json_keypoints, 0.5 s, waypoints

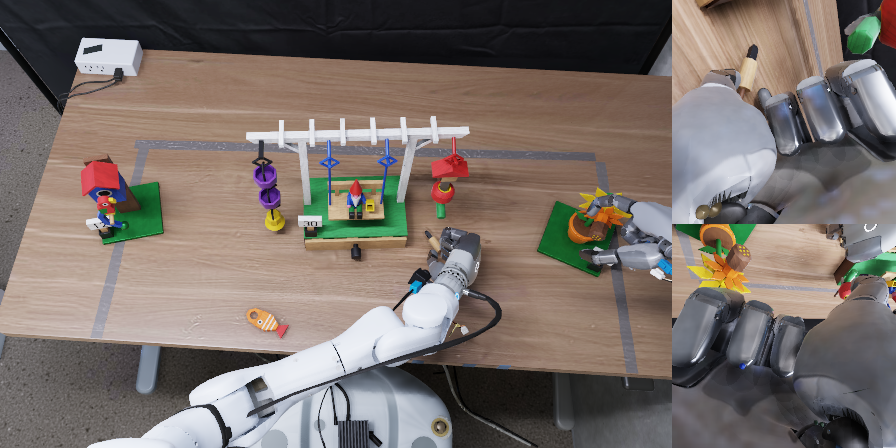R 438 -363 278, 12 52 -85, -95 30 5, 66, tips -54 -127 238, -52 -204 238, -20 -146 137, 1 -146 132, 19 -154 122. L 521 -166 18, 67 40 -63, 58 -81 11, 27, tips -34 151 232, -33 186 233, -8 146 136, 12 148 130, 31 153 121. Camera 26 25 1133, 43 2 -90, 5 -100 0
{"right": {"points": [424.0, -425.4, 379.9, 479.3, -376.1, 276.1, 397.3, -350.2, 280.5], "thumb": [-53.9, -127.3, 237.9], "index": [-51.8, -204.2, 237.6], "middle": [-20.3, -145.7, 137.1], "ring": [0.6, -146.2, 131.6], "little": [19.5, -153.7, 122.0]}, "left": {"points": [440.8, -213.6, 93.0, 534.9, -184.8, 20.4, 507.9, -147.1, 15.3], "thumb": [-34.0, 151.4, 231.9], "index": [-32.9, 185.9, 232.8], "middle": [-7.8, 146.1, 136.2], "ring": [12.4, 147.9, 130.5], "little": [31.0, 153.5, 120.7]}}

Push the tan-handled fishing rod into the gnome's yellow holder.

{"right": {"points": [424.1, -425.2, 380.1, 479.9, -376.2, 276.2, 396.6, -350.0, 280.6], "thumb": [-53.9, -127.6, 237.9], "index": [-51.8, -204.0, 237.6]}, "left": {"points": [447.4, -207.8, 87.3, 541.9, -179.8, 14.6, 513.3, -140.1, 9.4], "thumb": [-33.7, 152.0, 231.7], "index": [-32.8, 185.6, 232.7], "middle": [-7.9, 146.2, 136.1], "ring": [12.5, 147.8, 130.6]}}
